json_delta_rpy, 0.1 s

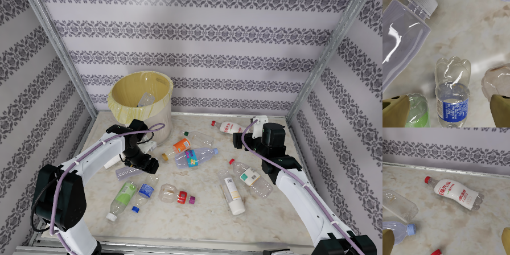R 422 -248 246, 87 12 -48, 14 -99 1, 92. L 326 171 115, 3 -19 -98, -35 -92 17, 72. Camera -65 -26 848, 65 1 -76, 3 -100 1

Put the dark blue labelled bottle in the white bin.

{"right": {"grip": 1.00}}
